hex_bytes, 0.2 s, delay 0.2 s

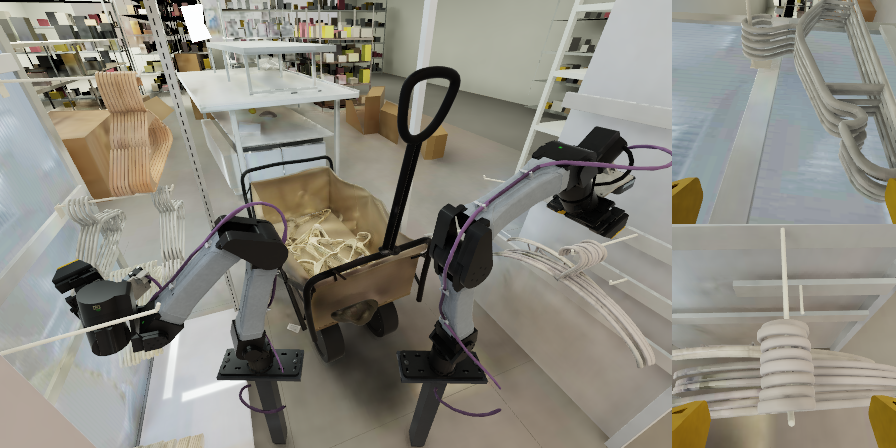R 568 358 558, 69 68 24, 33 -1 -94, 75. L -525 436 445, -70 -6 71, 1 99 10, 87. Camera 1053, 0 55 84, 100 1 0

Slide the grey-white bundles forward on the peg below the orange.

8008008008008008002FF79092685A7C68827E80D1
